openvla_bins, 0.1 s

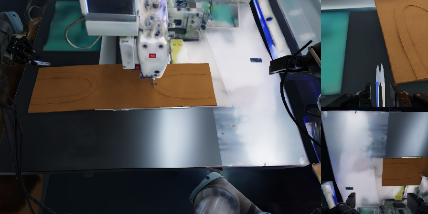R 327 -93 600, -9 4 100, -100 0 -9, 88. L -573 -216 1064, 53 45 72, -5 87 -50, 37. Camera 871, 5 -49 -87

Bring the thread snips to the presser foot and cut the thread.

128 128 128 128 128 128 255 128 128 128 128 128 128 0
